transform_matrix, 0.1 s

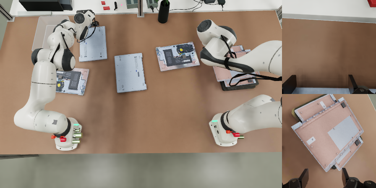R 376 -472 271, -1 -56 -83, -49 -72 49, 62. L 873 434 16, 50 5 -86, 10 -100 0, 89. Camera -151 20 1221, 31 0 -95, -3 -100 -1
right matrix: 0.874 -0.486 -0.009 0.376 -0.408 -0.724 -0.556 -0.472 0.263 0.489 -0.831 0.271; gripper: 0.062
left matrix: 0.858 0.098 0.504 0.873 0.084 -0.995 0.050 0.434 0.506 -0.001 -0.862 0.016; gripper: 0.089

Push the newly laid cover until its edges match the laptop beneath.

right matrix: 0.874 -0.486 -0.008 0.376 -0.408 -0.724 -0.556 -0.472 0.265 0.490 -0.831 0.271
left matrix: 0.875 0.123 0.468 0.880 0.114 -0.992 0.049 0.432 0.470 0.010 -0.883 0.063; gripper: 0.088
